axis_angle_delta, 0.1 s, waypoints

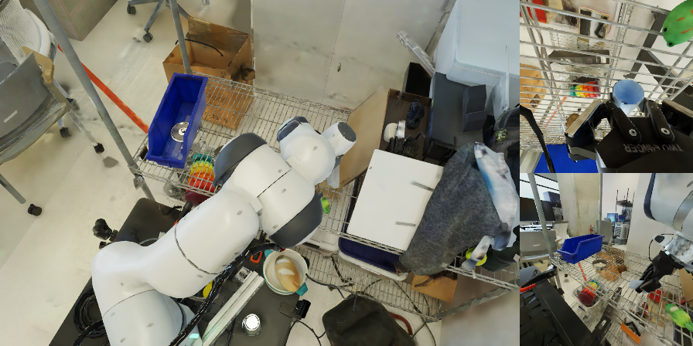R 579 -111 -15, -13 38 -92, -96 -28 2, 46. Camera -24 -260 1096, 47 20 -86, 40 -92 0

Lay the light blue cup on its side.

position: 0.7 0.5 -0.2; rotation: 0.93 -0.09 -0.35 2.2; gripper: 0.7
